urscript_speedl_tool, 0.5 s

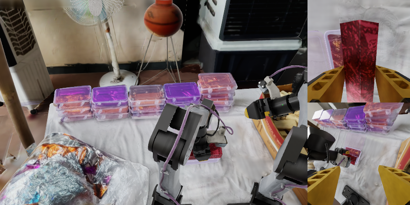R 362 604 621, -52 73 43, 83 33 44, 79. L 192 793 599, 20 97 12, 8 10 -99, 55. Camera 855, 0 67 74, 100 0 0

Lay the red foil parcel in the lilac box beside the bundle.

speedl(in_tool([0.000, 0.000, 0.000, 0.00, 0.00, 0.00]), a=5) # right
rq_move(38) # right
speedl(in_tool([0.000, -0.001, 0.002, 0.00, -0.01, -0.01]), a=5) # left
rq_move(114) # left
